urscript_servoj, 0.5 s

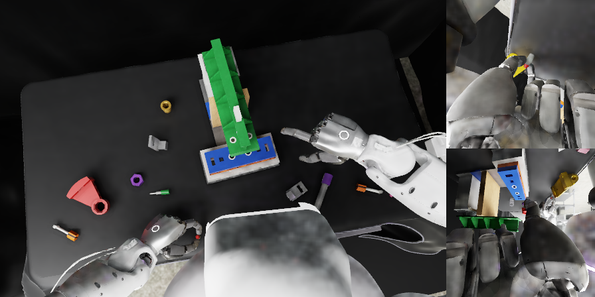R joints 38 -71 30 105 -122 -25 20, 389 -161 212, 28 52 -81, -68 -49 -55, 75, tips -54 -54 198, -51 -144 199, -22 -78 94, -2 -80 88, 17 -86 79. L joints 31 -64 0 98 -104 -35 12, 196 119 22, -16 -62 -76, 97 -26 0, 9, tips -47 87 186, -47 106 188, -27 82 91, -7 83 86, 12 89 76. Camera 188 52 1101, 23 -3 -97, -13 -99 0
servoj([0.6711, -1.2428, 0.5209, 1.8412, -2.1294, -0.4315, 0.3567]) # right
rq_move(51) # right
set_thumb([-0.054, -0.054, 0.198]) # right
set_index([-0.051, -0.144, 0.199]) # right
set_middle([-0.022, -0.078, 0.094]) # right
set_ring([-0.002, -0.080, 0.088]) # right
set_little([0.017, -0.086, 0.079]) # right
servoj([0.5346, -1.1156, -0.0066, 1.7154, -1.8155, -0.6096, 0.2100]) # left
rq_move(230) # left
set_thumb([-0.047, 0.087, 0.186]) # left
set_index([-0.047, 0.106, 0.188]) # left
set_middle([-0.027, 0.082, 0.091]) # left
set_ring([-0.007, 0.083, 0.086]) # left
set_little([0.012, 0.089, 0.076]) # left

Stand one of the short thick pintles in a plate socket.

rq_move(45) # right
set_thumb([-0.054, -0.055, 0.198]) # right
set_index([-0.051, -0.143, 0.199]) # right
servoj([0.5494, -1.1811, -0.0013, 1.8104, -1.8225, -0.5855, 0.1808]) # left
rq_move(252) # left
